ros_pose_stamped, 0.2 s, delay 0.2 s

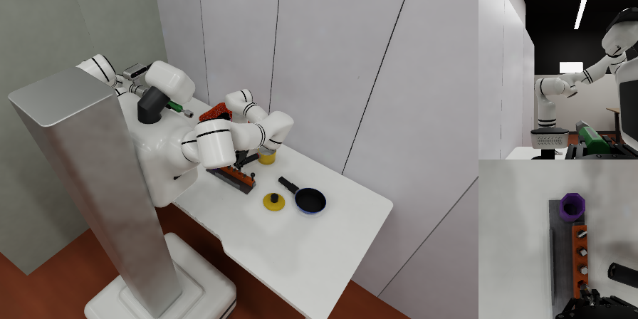R 304 -73 82, 0 0 -100, 100 3 0, 11. L 217 195 324, 1 -99 11, -100 -1 -1, 28. Camera -392 -618 1027, 55 43 -72, 62 -79 0
right_pose: {position: {x: 0.3036, y: -0.0735, z: 0.0822}, orientation: {x: 0.695, y: 0.719, z: 0.002, w: 0.001}}
right_gripper: {position: 0.0114}
left_pose: {position: {x: 0.2173, y: 0.1948, z: 0.3236}, orientation: {x: 0.473, y: -0.472, z: 0.530, w: 0.522}}
left_gripper: {position: 0.0281}

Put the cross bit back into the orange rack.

right_pose: {position: {x: 0.3028, y: -0.0749, z: 0.0613}, orientation: {x: 0.698, y: 0.716, z: -0.001, w: -0.001}}
right_gripper: {position: 0.0000}
left_pose: {position: {x: 0.2172, y: 0.1947, z: 0.3237}, orientation: {x: 0.473, y: -0.471, z: 0.530, w: 0.523}}
left_gripper: {position: 0.0005}
